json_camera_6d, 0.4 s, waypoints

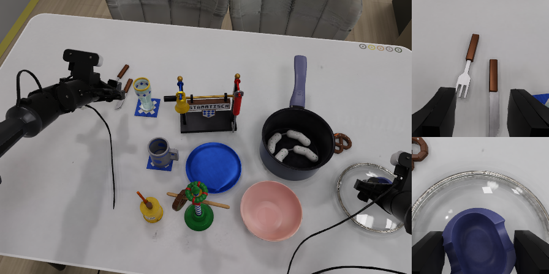R 388 121 672, 20 -4 98, 91 37 -17, 53. L -255 -135 784, 16 -31 94, 97 22 -9, 40. Camera 698, 0 -50 -87
{"right": {"position": [0.388, 0.121, 0.672], "rotation": [0.352, -0.929, -0.111, 0.915, 0.367, -0.170], "gripper": 0.053}, "left": {"position": [-0.255, -0.135, 0.784], "rotation": [0.179, -0.925, -0.334, 0.971, 0.221, -0.093], "gripper": 0.040}}

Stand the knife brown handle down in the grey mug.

{"right": {"position": [0.385, 0.125, 0.666], "rotation": [0.354, -0.930, -0.102, 0.914, 0.367, -0.172], "gripper": 0.066}, "left": {"position": [-0.248, -0.096, 0.806], "rotation": [0.179, -0.964, -0.195, 0.969, 0.207, -0.137], "gripper": 0.039}}
